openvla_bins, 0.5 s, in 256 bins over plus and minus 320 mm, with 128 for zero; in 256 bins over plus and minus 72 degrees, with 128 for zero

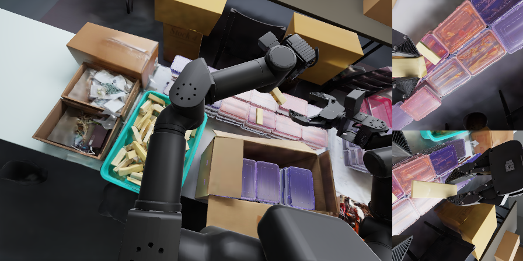R 400 -119 680, -50 -50 71, 80 -59 14, 108. L 318 -189 714, 16 12 98, 82 -57 -6, 34. Camera 916, 16 -34 -93

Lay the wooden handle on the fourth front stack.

110 119 142 115 132 127 255 128 128 128 128 128 128 0
